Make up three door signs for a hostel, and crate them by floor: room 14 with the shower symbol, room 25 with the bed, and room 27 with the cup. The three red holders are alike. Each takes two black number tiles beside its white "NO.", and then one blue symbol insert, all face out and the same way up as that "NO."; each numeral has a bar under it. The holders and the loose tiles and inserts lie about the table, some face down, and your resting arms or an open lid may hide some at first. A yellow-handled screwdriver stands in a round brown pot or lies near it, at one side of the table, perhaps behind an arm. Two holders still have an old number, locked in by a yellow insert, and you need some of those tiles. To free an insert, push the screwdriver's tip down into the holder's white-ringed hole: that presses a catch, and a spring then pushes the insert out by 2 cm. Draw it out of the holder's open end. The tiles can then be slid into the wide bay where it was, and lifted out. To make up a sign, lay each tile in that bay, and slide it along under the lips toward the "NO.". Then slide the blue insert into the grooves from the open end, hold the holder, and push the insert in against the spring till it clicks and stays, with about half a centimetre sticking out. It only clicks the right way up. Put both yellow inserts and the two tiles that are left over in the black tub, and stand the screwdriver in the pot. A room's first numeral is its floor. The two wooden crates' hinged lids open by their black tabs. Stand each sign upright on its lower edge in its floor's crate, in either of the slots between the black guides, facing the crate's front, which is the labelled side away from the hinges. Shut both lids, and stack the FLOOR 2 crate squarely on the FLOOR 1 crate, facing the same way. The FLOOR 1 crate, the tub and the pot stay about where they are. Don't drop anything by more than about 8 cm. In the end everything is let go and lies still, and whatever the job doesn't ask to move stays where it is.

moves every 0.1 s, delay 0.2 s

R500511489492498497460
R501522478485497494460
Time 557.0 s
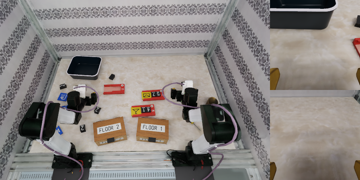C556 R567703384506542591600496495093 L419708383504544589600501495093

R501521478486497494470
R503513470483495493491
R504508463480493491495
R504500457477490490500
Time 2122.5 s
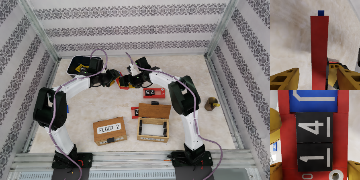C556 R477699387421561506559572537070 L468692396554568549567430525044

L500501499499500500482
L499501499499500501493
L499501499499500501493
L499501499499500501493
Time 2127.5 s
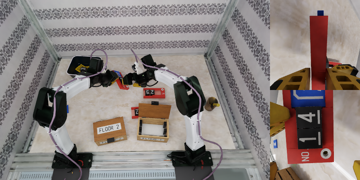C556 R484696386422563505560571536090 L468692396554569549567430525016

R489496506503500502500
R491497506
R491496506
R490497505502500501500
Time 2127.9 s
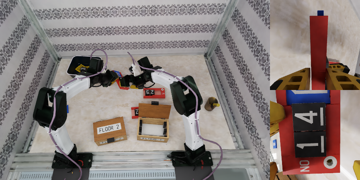C556 R480699386422563504560572536090 L468692396554569549567430525016

R490498504
R491498504
R493494506
R495491506
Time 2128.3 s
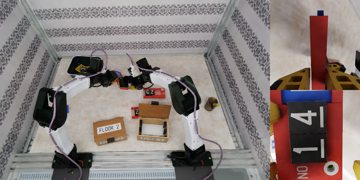C556 R478701385422563504560572536090 L468692396554569549567430525016

R496490507
R496490506
R496490506
R496491506
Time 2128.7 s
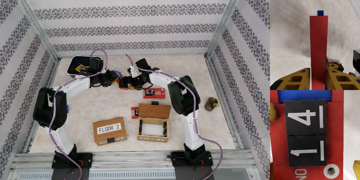C556 R478701385422563504560572536090 L468692396554569549567430525016

R497493504
R498497502
hold
hold
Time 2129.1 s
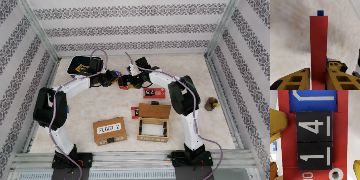C556 R477699387421562505559572537091 L468692396554569549567430525016

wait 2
R500500500499499500469
R500500500499499500469
R501500499499499500484
R501500498499499500490
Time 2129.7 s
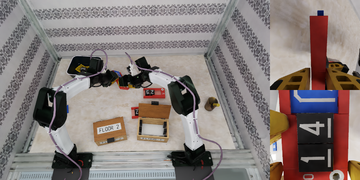C556 R477699387422562506559572537070 L468692396554569549567430525016

R501499498499499500490
R501500498499499500490
R501500498
R501500498
R501500498 L501500500500500500522
R501500498 L501500500500500501522
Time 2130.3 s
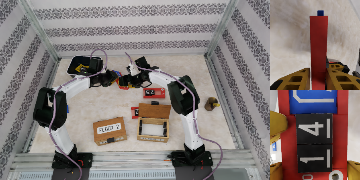C556 R477699387422562505559571537070 L468692396554569549567430525016

R501499498 L500500500500500501517
R500496501
R499493502503500502490
R498493502503500502490
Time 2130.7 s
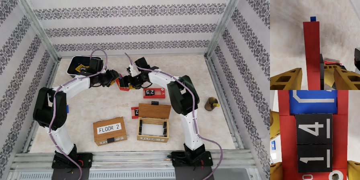C556 R477701386423564503560571535070 L468692396554569549567430525037

R498493502503500502490 L494497494498500501500
R499493502502500502490 L487494487496500502500
R499494502502500502490 L481486482497500502500
R498494502502500502490 L478480479
R498494501 L477481480
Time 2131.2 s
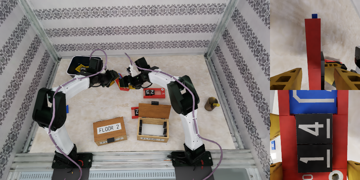C556 R477701386423563503560571536070 L467691395554570548567430526037

R499495500 L481493482496500502500
R500496499 L484500486496500502507
R500497499 L486503490496499502507
R501497499 L486501493498499502500
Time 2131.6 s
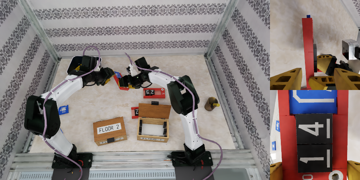C556 R477700387422562504559572537070 L462681391553568550567430525040

R501498499 L488501494
R501498499 L494505496
R501498498 L497510497
R500497499 L499514499
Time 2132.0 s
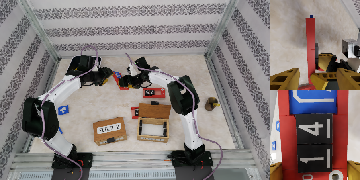C556 R477700387422562504559572537070 L460680390552568551566430526043

R500497499 L502515500
R500495500 L502517501
R500496501 L502518502498501501500
R500496501 L501518502
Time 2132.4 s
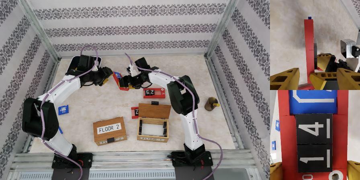C556 R477700387422562504559572536070 L460680390552568551566430526043

R500498500 L501517502
L501517501497500501500
L501517501497500501500
L501517501497500501500
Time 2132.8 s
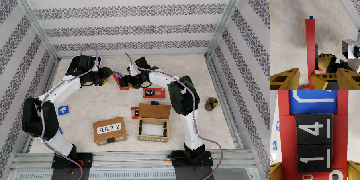C556 R477699387422562504559572537070 L460680390552568551566430526043

L501516501
L501511501
L501504501
hold
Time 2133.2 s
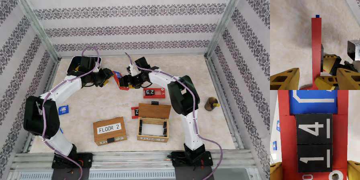C556 R477699387422562504559572537070 L460684390552570549567431528043

hold
hold
hold
L505503504501501499500
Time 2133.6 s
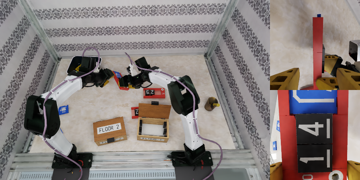C556 R477699387422562504559572537070 L461684391552570549567431527043

L511506508501501498500
L514511510
L514513509499501498500
L511510508
L508506508
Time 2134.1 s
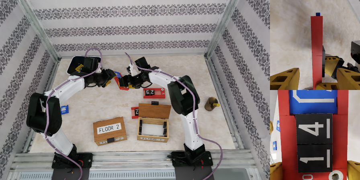C556 R477699387422562504559572537070 L463687392553569549567431526043

L506501507
L505501506
L504502506500499499500
L505504506
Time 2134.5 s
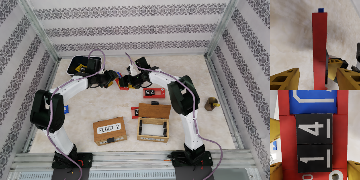C556 R477699387422562504559572537070 L466691394554569548567430526043

L504506505
L504503506499499500500
L502499506
L501497505
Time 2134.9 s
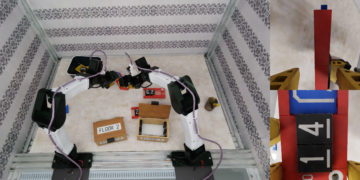C556 R477699387422562504559572537070 L467693394554570546567431526043

L501494506
L501493506
L501493506
L500495504
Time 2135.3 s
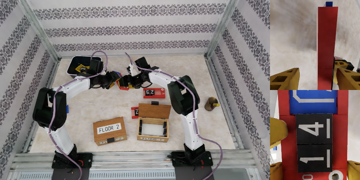C556 R477699387422562504559572537070 L468694394554570546567431527043

L499498501
hold
hold
hold
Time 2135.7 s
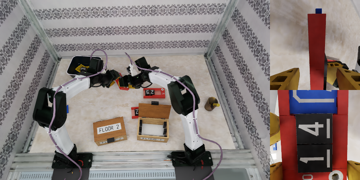C556 R477699387422562504559572537070 L468692395554569547566430526043

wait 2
L500501499500500500465
L500501499500500500465
L500501500500500500482
L500501500500501500493
L500500500500501499493
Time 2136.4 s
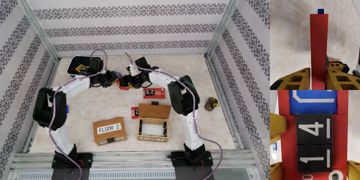C556 R477699387422562504559572537070 L468693395554570547567430527016

L500500500500500499493
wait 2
R500500500500500500522
R500500500500500500522
R500501500500500500515
R500504500
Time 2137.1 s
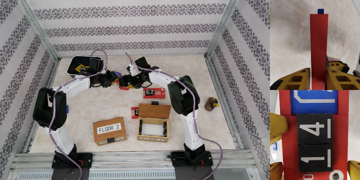C556 R477699387421562505559572537083 L468693395554570547567430527016

R501507500 L500498500
R501507500
R509504498498499498500 L500498500
R518501495497499498500
R526494493496499497500 L501498500
R533488492496500497500 L501498499
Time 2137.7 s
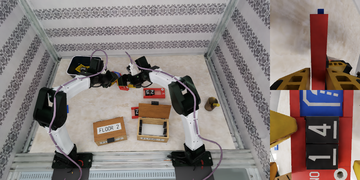C556 R477697387421561505558572538090 L468693395554570547567431527016

R532485490496500497500 L501498500
R524489488496499497500 L500497500
R519496487495500497500 L501496501
R516502488494502496500 L501496501
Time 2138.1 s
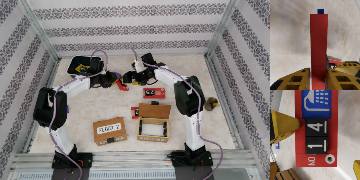C556 R485691388421561507559571538090 L468694395554571546567431528016

R514504490494502496500 L501496501
R509507490494502497500 L501496501
R504510491494501497500 L501497500
R501514490494500497500 L501497500
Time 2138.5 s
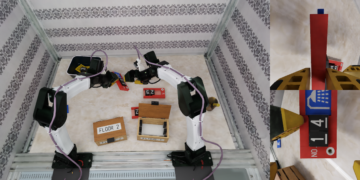C556 R487688388421561507559571538090 L468694395554570547567431527016

R498514491495500497500 L500497500
R497516492495500497500 L500497500
R496516492495500497500 L500497500
R497516492495500497500 L501498499
R498516493495501497500 L501498499
R499516494495501497500 L500498500
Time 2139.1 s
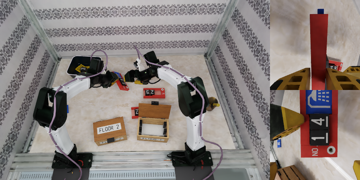C556 R487688387421561507559571538090 L468694395554570547566430527016

R499517494495501497500 L500498500
R499516494495501497500 L500498500
R500515495496501497500 L501498499
R500512498497501497500 L500498500
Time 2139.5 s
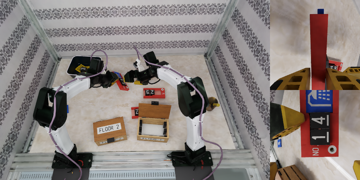C556 R487689386421562506559572537090 L468694395554570547566430527016

R502510500498501498500 L500498500
R502508501
R502508501
R501507501
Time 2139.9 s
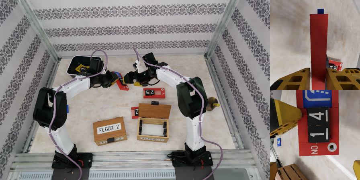C556 R486690385422562505560572535090 L468693395554570547566430527016

R501506501
R501505500
R501503500
hold
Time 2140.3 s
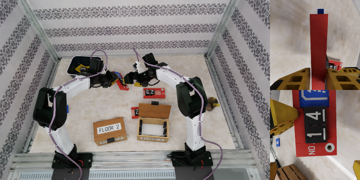C556 R487692385423563505561572535090 L468693395554570547566430527016

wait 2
R493503503501499501500
R487506506502499502500
R482510506502499502500
R479507505503498502500
R480502504503498502500
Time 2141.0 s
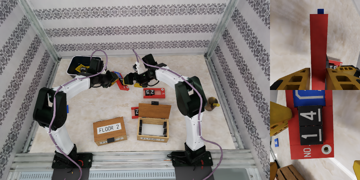C556 R486695386423564504561572534090 L468693395554570547566430527016

R483498505504499503500
R487494507504500503500
R489493507504500503500
R489494506504499502500
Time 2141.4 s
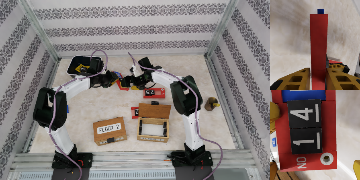C556 R481700385423563502560572534090 L468693395554570547566430527016

R488497505503499501500
R487498504503499501500
R488495505503499502500
R490490507504500502500
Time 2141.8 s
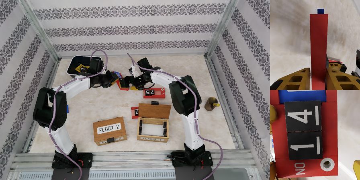C556 R480701385423564502560572534091 L468693395554570547566430527016

R492488508504500502500
R492487508504500502500
R492487507504500502500
R493488507504500502500
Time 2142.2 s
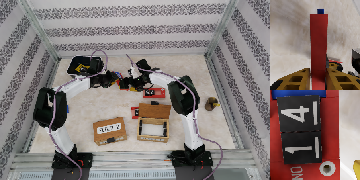C556 R479703384423564501561572533091 L468693395554570547566430527016

R494490505504500502500
R496493504503500502500
R498496502
R499497501
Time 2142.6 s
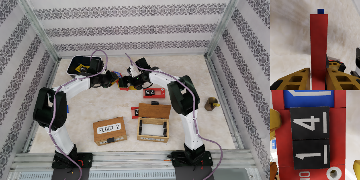C556 R477701386422563503560572535091 L468693395554570547566430527016

R500497501
R500498500
hold
hold
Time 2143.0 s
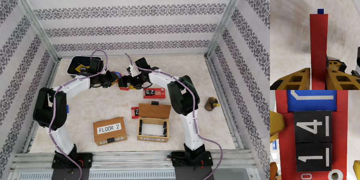C556 R477700386422562504559572536091 L468693395554570547566430527016

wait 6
R500499499500500500469
R500499499500499500469
R500499500500500500484
R501499500500500499490
R501499500500500499490
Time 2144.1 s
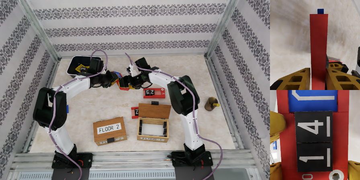C556 R477700386422562503559572536070 L468693395554570547566430527016

R501499500500500499490
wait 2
L500500500500500500522
L500500500500500501522
L500501500500500501515
R498497500 L500504500
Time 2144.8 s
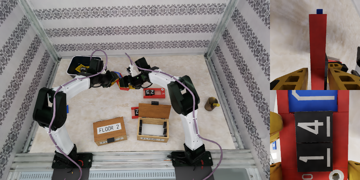C556 R477700386423563503560572535070 L468693395555569547566430527029

R497496501501499502490 L499505501
R497496501501499502490 L499505501
R497496501501499502490 L492502495497500502500
R498497500 L486499488496500502500
R498497500 L481490482496500502500
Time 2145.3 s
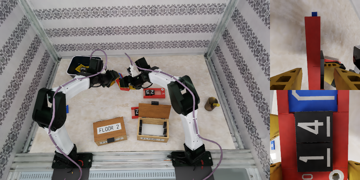C556 R478701386423564504561571535070 L468692395555569548566429526036

R498498500 L477483479497500502500
R498498500 L477484478497501502500
R498498500 L483495479496501503500
R498498500 L487503483495501503508
